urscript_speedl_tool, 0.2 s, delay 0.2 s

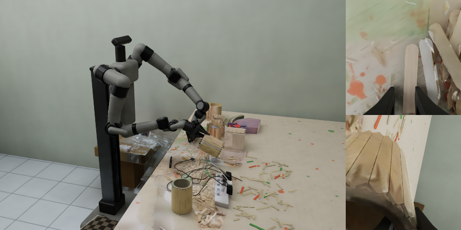R 184 685 1554, 90 36 -25, 38 -93 3, 16. L 113 843 1834, -19 96 19, 71 0 70, 16. Camera 857, 0 34 94, 100 0 0

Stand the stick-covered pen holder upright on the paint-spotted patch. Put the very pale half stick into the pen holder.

speedl(in_tool([0.000, 0.000, 0.000, 0.00, 0.00, 0.00]), a=5) # right
rq_move(255) # right
speedl(in_tool([-0.007, 0.007, 0.005, 0.00, 0.00, 0.00]), a=5) # left
rq_move(204) # left
